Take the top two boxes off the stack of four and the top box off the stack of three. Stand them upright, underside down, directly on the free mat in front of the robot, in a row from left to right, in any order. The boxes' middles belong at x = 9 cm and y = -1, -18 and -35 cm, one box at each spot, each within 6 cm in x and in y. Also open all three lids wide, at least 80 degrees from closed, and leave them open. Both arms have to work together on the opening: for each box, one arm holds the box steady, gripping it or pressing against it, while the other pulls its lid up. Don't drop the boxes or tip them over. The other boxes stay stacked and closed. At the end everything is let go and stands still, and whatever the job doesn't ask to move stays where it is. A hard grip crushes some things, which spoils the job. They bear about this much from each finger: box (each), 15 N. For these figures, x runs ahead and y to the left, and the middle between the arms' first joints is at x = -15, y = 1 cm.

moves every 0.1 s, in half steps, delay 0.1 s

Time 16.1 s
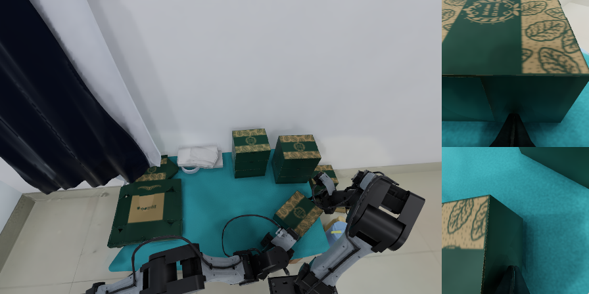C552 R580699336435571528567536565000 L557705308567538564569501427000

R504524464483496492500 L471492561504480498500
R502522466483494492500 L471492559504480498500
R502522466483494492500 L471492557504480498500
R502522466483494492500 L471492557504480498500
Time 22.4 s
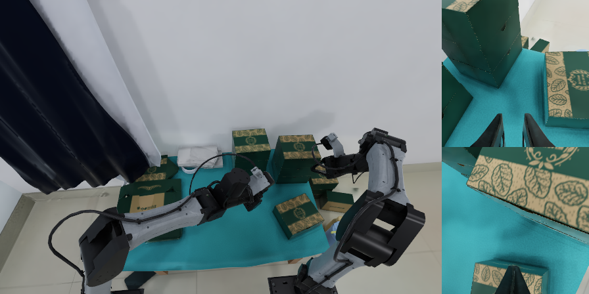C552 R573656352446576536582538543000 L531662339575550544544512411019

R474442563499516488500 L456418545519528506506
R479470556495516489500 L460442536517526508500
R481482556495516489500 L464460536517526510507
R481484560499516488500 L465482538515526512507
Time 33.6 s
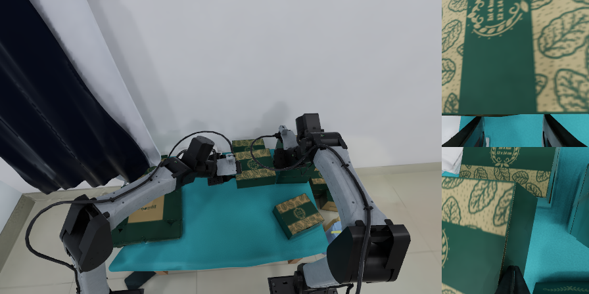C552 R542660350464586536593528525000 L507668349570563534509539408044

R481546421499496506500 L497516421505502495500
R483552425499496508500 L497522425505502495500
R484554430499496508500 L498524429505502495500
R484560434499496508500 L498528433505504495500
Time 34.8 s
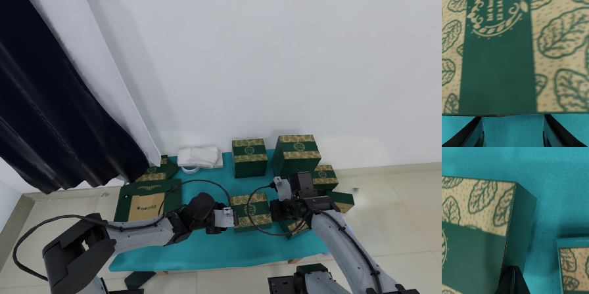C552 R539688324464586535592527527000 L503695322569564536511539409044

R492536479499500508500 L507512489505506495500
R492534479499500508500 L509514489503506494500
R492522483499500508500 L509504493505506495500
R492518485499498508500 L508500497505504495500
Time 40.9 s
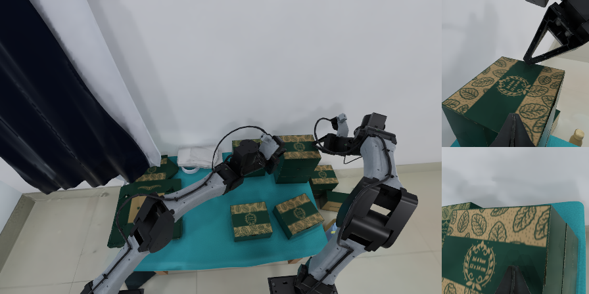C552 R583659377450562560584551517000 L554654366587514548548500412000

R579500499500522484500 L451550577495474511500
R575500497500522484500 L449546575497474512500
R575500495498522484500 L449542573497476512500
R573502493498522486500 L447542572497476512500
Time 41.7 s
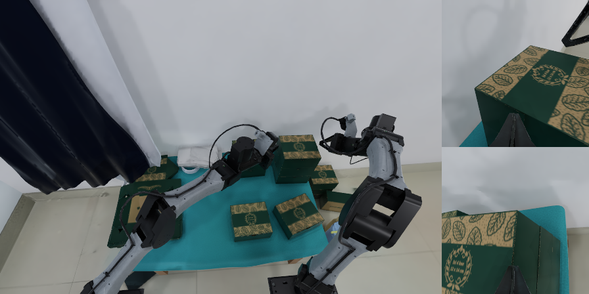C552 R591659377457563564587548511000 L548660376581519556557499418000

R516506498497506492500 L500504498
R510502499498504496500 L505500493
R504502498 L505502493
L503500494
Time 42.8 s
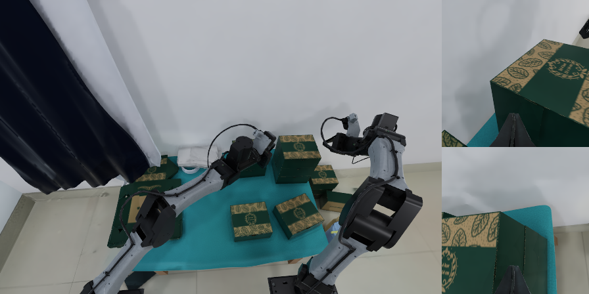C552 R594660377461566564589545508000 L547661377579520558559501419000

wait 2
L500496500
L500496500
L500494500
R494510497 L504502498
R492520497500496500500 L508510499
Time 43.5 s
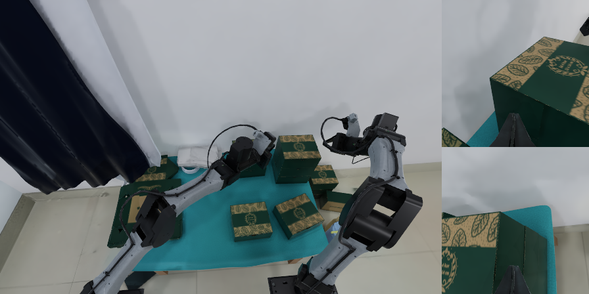C552 R594660377461566565589544508000 L547662377579520558559501419000

R487534494 L515524496
R483542494500494500500 L521538494
R479536493 L523546495498500500500
R477522493 L521552496
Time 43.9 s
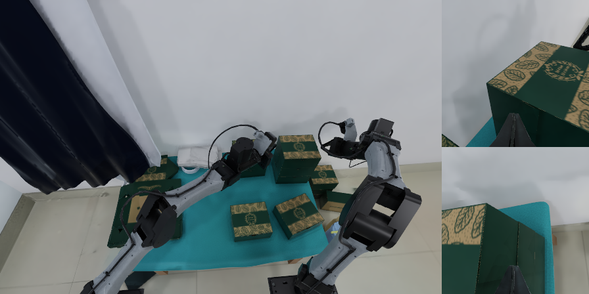C552 R593667376460566564589546508000 L549663376580519557558501419000

R476504497 L520536500
R470496496 L522516505
R464490498 L526500505
R462490500 L528496503
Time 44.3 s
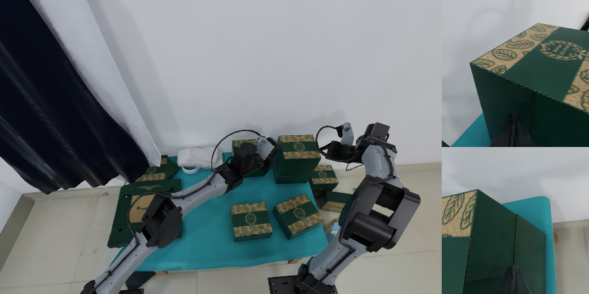C552 R591669376460566564589545509000 L551667376580520557558501419000

R468492500 L522500501
R476496499 L516504502
R482494498 L510504501
R482492498 L510502499
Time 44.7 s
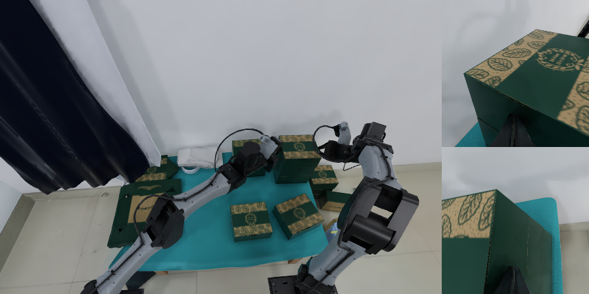C552 R589668376460565564589545509000 L553666377579519558559502419000

R482478498 L508490497
R482466498 L508478497
R484460500 L510472497
R485452506504496496500 L510470497
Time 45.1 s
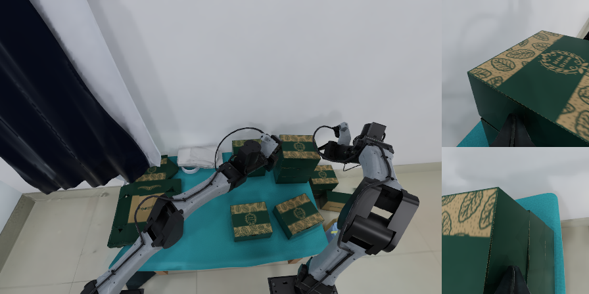C552 R589668375459567562588547507000 L553664377578520559560502420000

R487454511507496495500 L511486495
R489460511507496495500 L511502495
R489466509506496497500 L511510495
R487468509506496497500 L511512495
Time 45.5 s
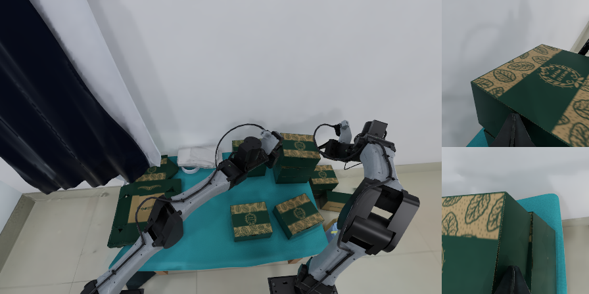C552 R589666375459567563588547507000 L553660377579519559560502420000

R487470509506496497500 L511510495
R487470509506496497500 L509510495
R487474507504496496500 L509510493
R485480504 L509508493
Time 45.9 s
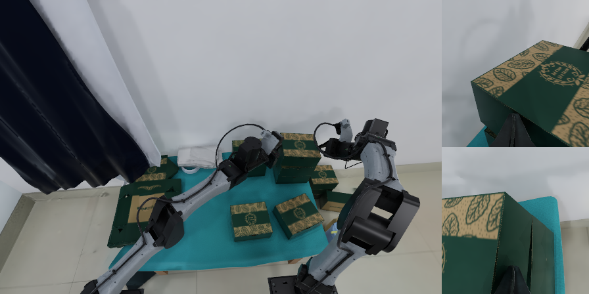C552 R589664376461567563589545508000 L553661378578519560560502420000

R486488502 L509508493
R486494500 L509506491
R486496500502496504500 L507500489
R486498500502496504500 L507496489
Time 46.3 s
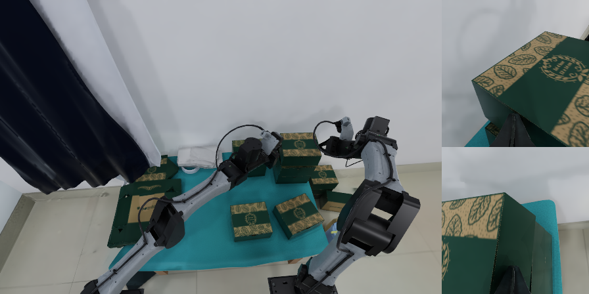C552 R589663376462567564590543508000 L553662378578520560561501421000

R486498500502496504500 L507496489
R488498501502496504500 L507496489
R488498501 L507496489
R490498501 L507498489
R490498501 L507496489
R490498501 L507498489
R490498501 L507498489
R490498501 L507498489
R492498501 L507494489
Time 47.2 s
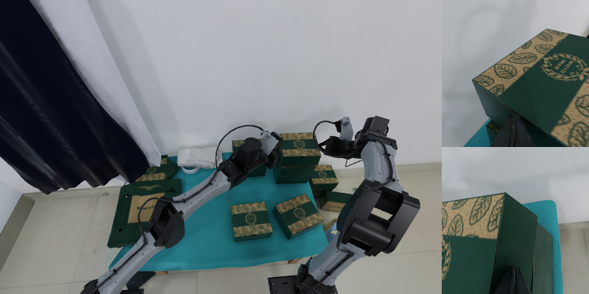C552 R589662376462567564590543508000 L553663378577520560561501421000

R492500501 L507490489
R492500501 L507490489
R492500501 L507490489
R492500501 L507490489
R492500501 L507490489
R492500501 L507490489
R492500501 L507490489
R492506501 L507496489
R492514501 L507504489
R494526499 L505514489
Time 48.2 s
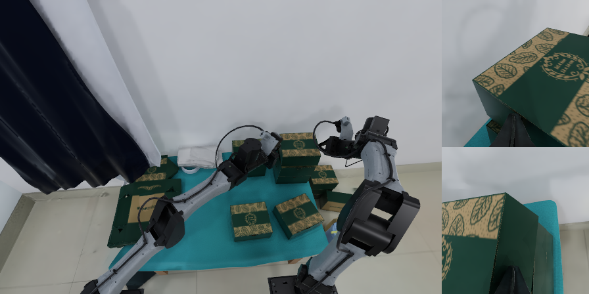C552 R589662376462566564590543509000 L553664379578519560561501421000

R494538497 L504524486
R505542493496498504500 L493524487
R515540492494498503500 L483520488
R527522493494500503500 L473488491
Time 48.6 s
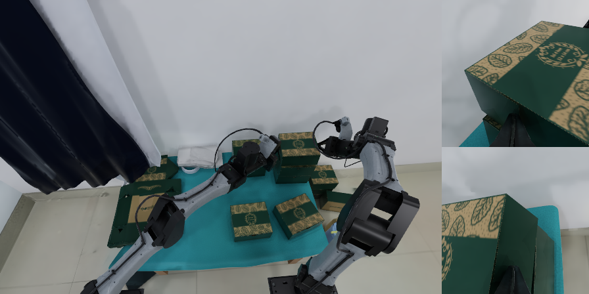C552 R588662377460564566589544512000 L552669377579519559560501420000

R543508493492502501500 L466454496
R555494498492506497500 L465422506
R566494504493508493500 L464400514507494495500
R570516502491512489500 L463404524507488495500
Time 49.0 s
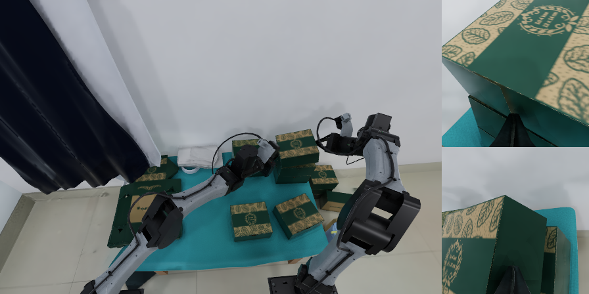C552 R585655376452561563585549517000 L552670372582524552554499416000

R572534502491514487500 L462414534509484493500
R571548498488516486500 L461428540509482493500
R569552498487516488500 L461438540509482495500
R571552498486516486500 L461440542509482495500
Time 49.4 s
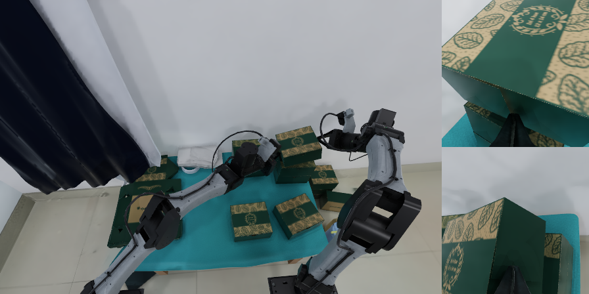C552 R585652377451559564585549519000 L552667371583524551553498415000

R569552498486516486500 L461440542509482495500
R561546497488516486500 L463446540509482495500
R547530497492514485500 L470464533506484499500
R532518498493510487500 L474490531502486500500
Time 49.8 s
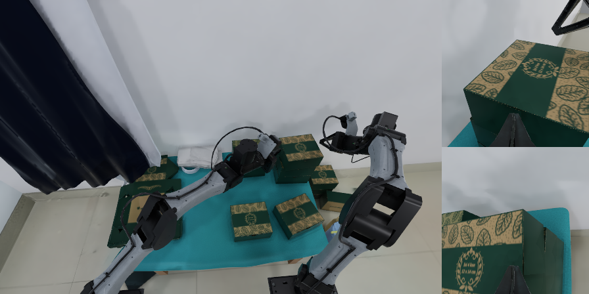C552 R591657377454562564586549514000 L551658372582519553554499416000

R522516499495506489500 L481510528500490502500
R514512498497504494500 L488514519500494502500
R510508499 L497514506
R504506500 L504514498
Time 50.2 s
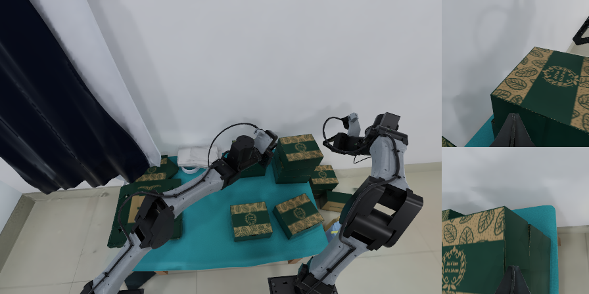C552 R593659376459565564588545511000 L548657376579519558559500419000

L506514497
L507512495
L506512497
L506512497
L504512496
L504512498
L502512498
L502510500
L502512500
L502510500
L502512500
L502510500
L502510500
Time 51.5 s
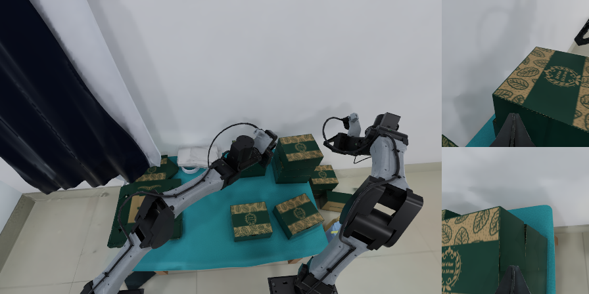C552 R594659376459565564589545511000 L548658376579519558559500419000

L500506500
hold
hold
hold
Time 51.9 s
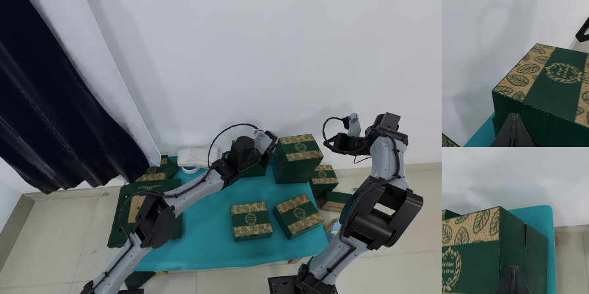C552 R594659377459565564589545511000 L548659376579519558559500419000

R498502504498494500500 L503502494500492500500
R497504508498486500500 L507504489500486500500
R497512512500480498500 L510518485498480502500
R498506520509476495500 L514526480498476502500
R494510515511482493500 L512538487498480500500
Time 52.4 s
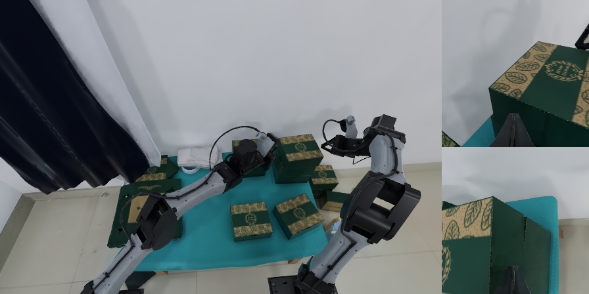C552 R593665377453567557586549515000 L550660373576519563563502423000

R493518511511488493500 L506550499496484500500
R489514507509492495500 L501554508494490501500
R482516496 L503548508494492501500
R480502496 L507528509494494499500
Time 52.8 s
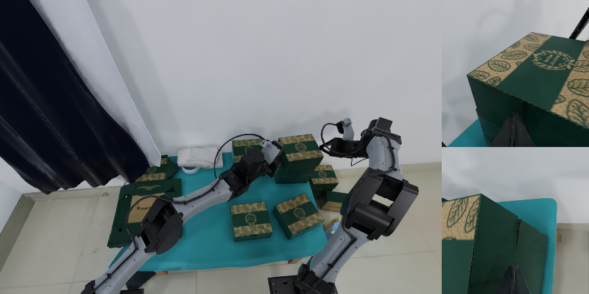C552 R593669378452566558586547519000 L552667372573520565566503425000

R474496497 L511506507496494498500
R468486496 L517488506499496494500
R464478496504496496500 L518476502501496494500
R466470496504498496500 L519476496499496494500
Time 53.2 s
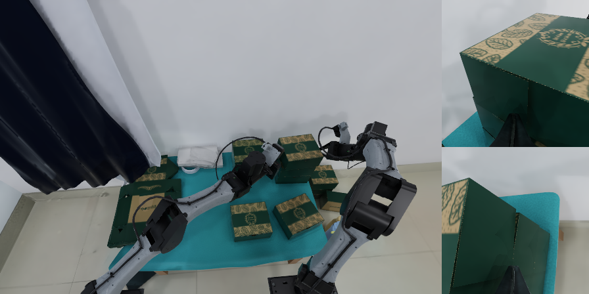C552 R591673377450566556586548520000 L554671374572521566567503426000

R470462496507500495500 L521480490498496496500
R474462497507500495500 L519484490
R472462497504498496500 L518484486
R472456499504496498500 L518478484499502494500
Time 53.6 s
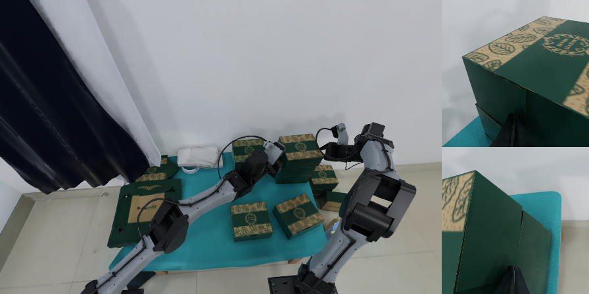C552 R590673377452566557587546519000 L554670375569521569570503429000

R472450499506496499500 L518470482499504494500
R474436501506496499500 L518458482499504494500
R474424501506496497500 L518450480497506494500
R477416507511496495500 L518452480499506494500
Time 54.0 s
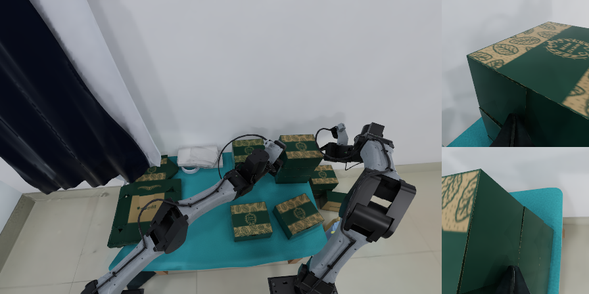C552 R590672376451568555586548517000 L554667375568521570571504430000

R479416510513496495500 L519460478499506494500
R479424510513496495500 L519476478496506496500
R479432508513496495500 L519486478496506496500
R479438508513496495500 L519488478496506496500
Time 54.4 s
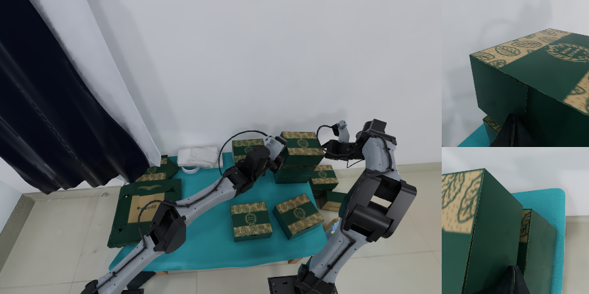C552 R590670376451568555586548517000 L554663375569520570571503430000

R479440508513496495500 L518492480496506496500
R479440508513496495500 L518490480496506496500
R479440508513496495500 L518492480496506496500
R479446506512496497500 L516494480498506496500
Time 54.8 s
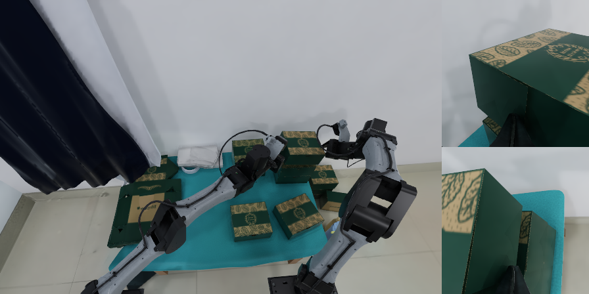C552 R590667377453568557587546518000 L554661375569519570571502430000

R477462503508496501500 L516502480498506498500
R478480501504494504500 L516506480498508500500
R479494504501494506500 L519506478498508500500
R482500502501494506500 L519506478498510500500
